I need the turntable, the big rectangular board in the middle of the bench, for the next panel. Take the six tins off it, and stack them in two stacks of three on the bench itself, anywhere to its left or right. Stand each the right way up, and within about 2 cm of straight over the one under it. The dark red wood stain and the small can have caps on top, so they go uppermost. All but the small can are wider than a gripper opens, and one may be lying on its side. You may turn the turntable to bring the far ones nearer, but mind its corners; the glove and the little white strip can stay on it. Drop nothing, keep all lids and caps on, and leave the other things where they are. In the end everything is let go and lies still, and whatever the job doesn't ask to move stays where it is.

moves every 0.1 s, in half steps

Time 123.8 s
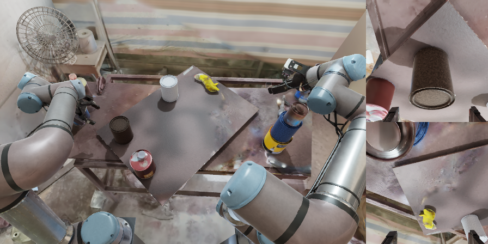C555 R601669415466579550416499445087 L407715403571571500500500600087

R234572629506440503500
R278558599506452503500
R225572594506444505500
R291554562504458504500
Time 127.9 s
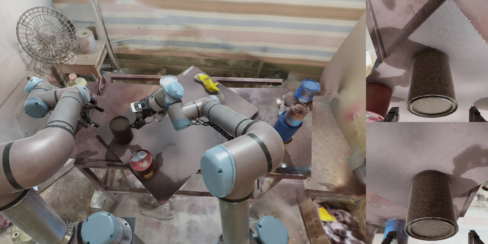C555 R443722403429571501499500400087 L411721403570571500500500600087

R484538497 L520540498
R484538499 L520540498
R482538500 L520540498
R482540500 L522540500
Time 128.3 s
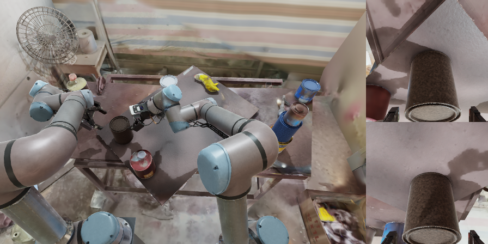C555 R441726403429571501499500400087 L413725403570571500500500600087

R482540500 L522542500
R482536500 L522540498
R484534499 L520538498
R486530499 L518536498
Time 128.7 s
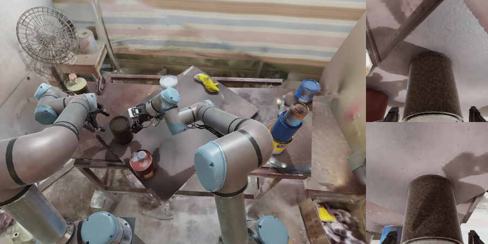C555 R439731403429571500499500400087 L416730403570571500500500600087

R486528499 L518532498
R488526499 L516530499
R488524499 L514528499
R490522501 L512524499
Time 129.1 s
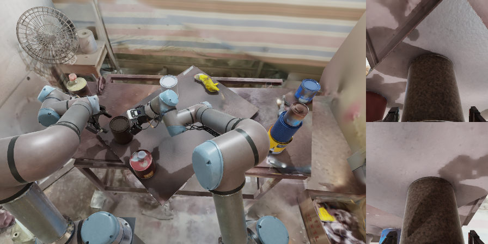C555 R437733403429571500499500400087 L417733403570571500500500600087

R490520501 L512522499
R492518501 L510520497
R494514501 L510518497
R494512499 L508518497
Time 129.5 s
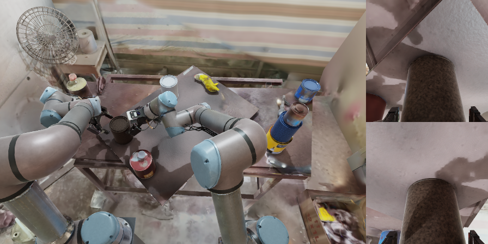C555 R436736403429571500499500400087 L419735403570571500500500600087

R494512499 L508516497
R494510499 L508516499
R496510500 L508514499
R496510500 L506514499
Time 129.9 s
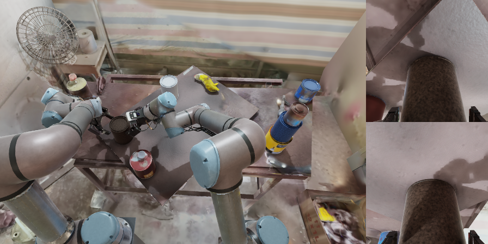C555 R436737403429571500499500400087 L419737403570571500500500600087

R496508500 L506512497
R496508500 L506512497
R496508500 L506512497
R496508500 L506512497
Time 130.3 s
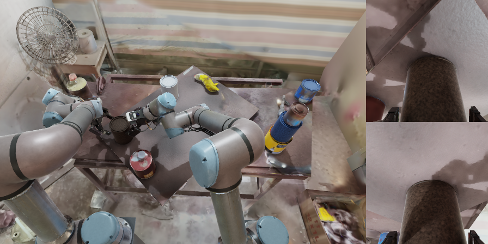C555 R435738403429571500499500400087 L420737403570571500500500600087

R496508500 L506512497
R496508500 L506512497
R496508498 L506512497
R496508498 L506512499
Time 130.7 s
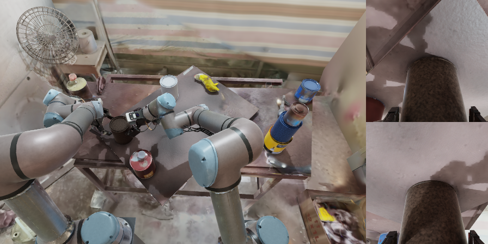C555 R435739403429571500499500400087 L420738403570571500500500600087

R496508498 L506512499
R498508500 L504510500
R498506500 L504508498
L502508498
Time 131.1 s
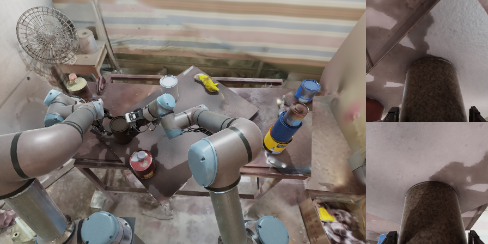C555 R434740403429571500499500400087 L421739403570571500500500600087

L502506498
L502506498
L502504498
hold
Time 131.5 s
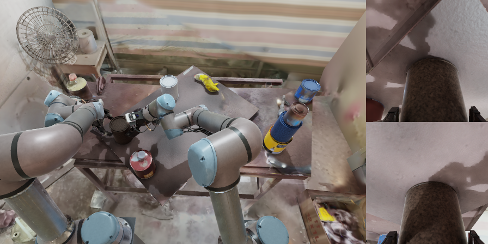C555 R434740403429571500499500400087 L421740403571571500500500600087

hold
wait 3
R500498500500500500494 L500500500500500500494
R500498500500500500494 L500500500500500500494
R498498500500500500489 L502500500500500500489
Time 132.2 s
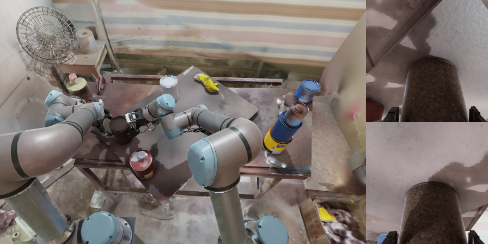C555 R434740403429571500499500400087 L421740403571571500500500600086

R498500500500500500489 L502500500500500500489
R498500500500500500491 L502500500500500500492
R506494497500500500492 L498500502498502500493
R506494497500500500492 L498500502500502500493
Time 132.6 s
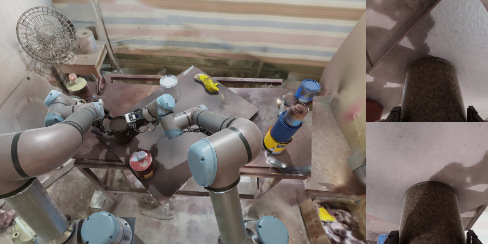C555 R434740402429571500499500400084 L421740403571571500500500600083

R506494497500500500492 L498500502500502500493
R504496498
R502496498 L496500500500500500494
L498500500500500500495
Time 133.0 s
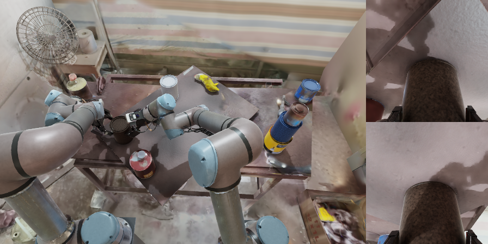C555 R435740402429571500499500400083 L421740403571571499501500600080

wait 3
R498492500 L498494502
R498486500 L500490500
R498474500 L500478500
R498462500 L500466502
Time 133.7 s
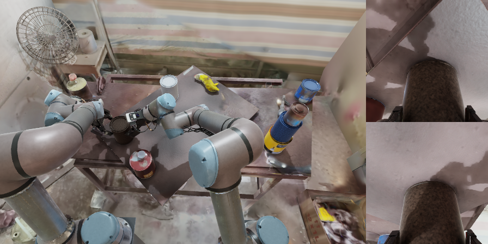C555 R435739402430571500499499400082 L421740403571571499501501600080

R488448499 L492450501
R480438498 L484440499
R469434495 L472436496
R459434493 L463434493
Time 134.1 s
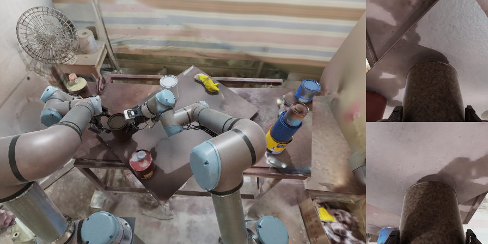C555 R434734402430571500499499400082 L420734403571571499501501600079

R457440492 L459440493
R455446492 L459448493
R463458493 L465458495
R469466495 L472468496
